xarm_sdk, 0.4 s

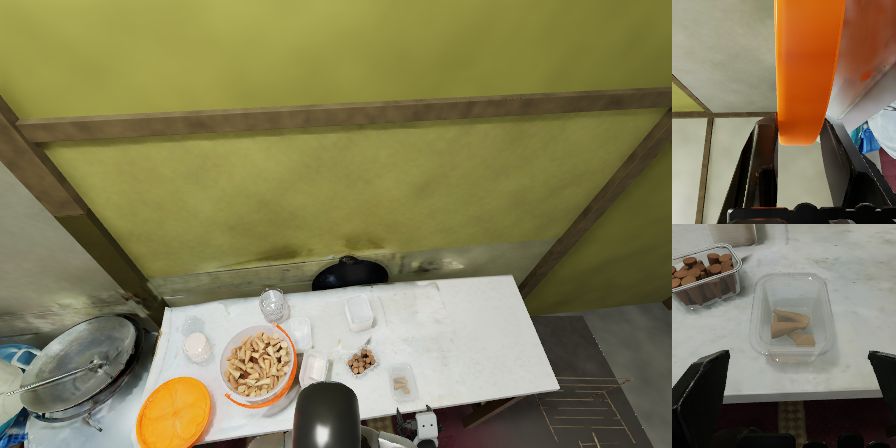R 126 -231 94, 87 8 -48, 8 -100 -1, 81. L 32 427 47, 70 71 -1, -1 -1 -100, 22. Camera -81 0 1132, 66 -1 -75, -1 -100 1
right.set_servo_cartesian([126.1, -230.5, 94.0, -178.9, -61.1, 3.9])
right.set_gripper_position(842)
left.set_servo_cartesian([32.4, 427.5, 47.0, -90.8, 0.0, -44.4])
left.set_gripper_position(224)

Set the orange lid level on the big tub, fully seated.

right.set_servo_cartesian([126.1, -230.4, 93.7, -179.1, -61.1, 4.1])
right.set_gripper_position(850)
left.set_servo_cartesian([51.1, 442.6, 149.2, -87.0, -0.9, -54.0])
left.set_gripper_position(0)
